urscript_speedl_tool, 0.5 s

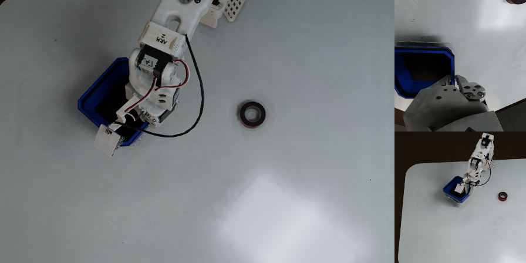R -81 606 118, -14 96 -26, 77 -6 -63, 6. Camera 688, -3 98 18, 100 3 0

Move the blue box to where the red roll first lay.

speedl(in_tool([0.010, -0.137, 0.053, 0.17, -0.02, 0.19]), a=5)
rq_move(255)
